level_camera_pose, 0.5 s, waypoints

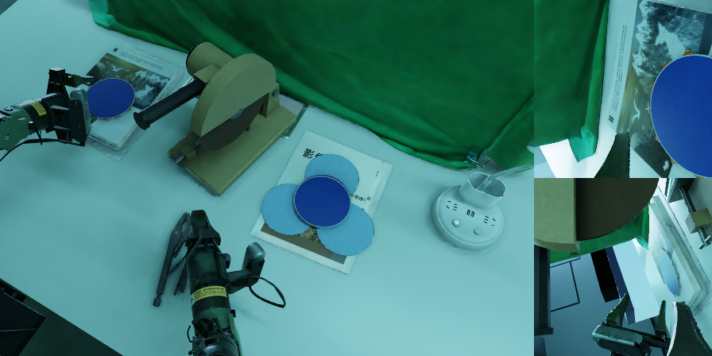R -113 688 283, -23 21 95, -17 95 -25, 26. L -364 704 564, 36 56 75, -10 82 -57, 75. Camera 829, 1 88 47, 100 -1 0
R472672321477521595483595475026 L409676391536556575490582443075

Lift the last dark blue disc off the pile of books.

R466671318471518594481595475026 L405678391533554577484584448077
